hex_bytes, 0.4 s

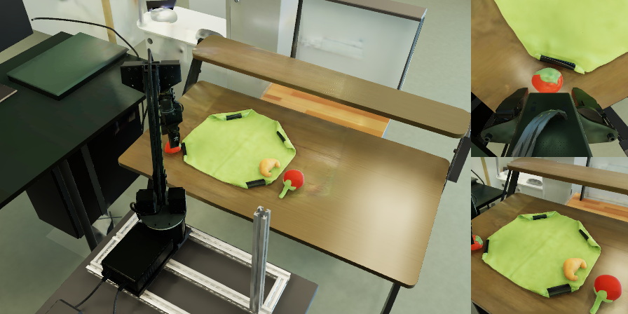R -176 802 907, 0 100 -1, 45 -1 -89, 56. Camera 858, 0 70 72, 100 0 0

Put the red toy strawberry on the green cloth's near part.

81A822838800800800000
